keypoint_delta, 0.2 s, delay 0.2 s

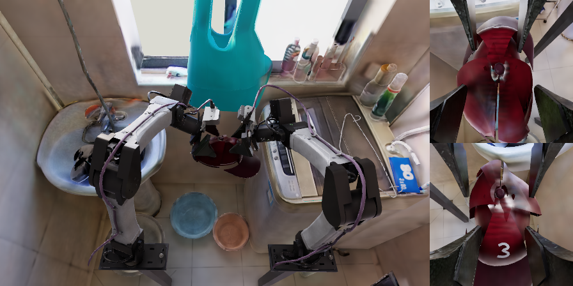R 74 709 491, -92 36 12, 13 2 99, 54. L 11 714 495, 88 47 -12, -12 -3 -99, 87. Camera 1664, 1 82 57, 100 -1 0

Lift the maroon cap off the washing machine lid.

R499499501505498539494496460 L499500499504509546492504467
